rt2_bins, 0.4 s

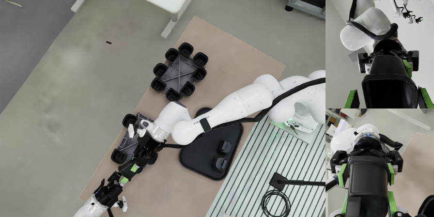R 596 322 234, 12 94 -31, 47 -33 -82, 47. L 609 365 229, -21 -94 25, 47 -32 -82, 77. Camera 465 289 1528, 11 -19 -97, -86 -51 0

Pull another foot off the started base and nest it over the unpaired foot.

0 110 97 131 123 147 115 237 137 140 122 143 116 118 35
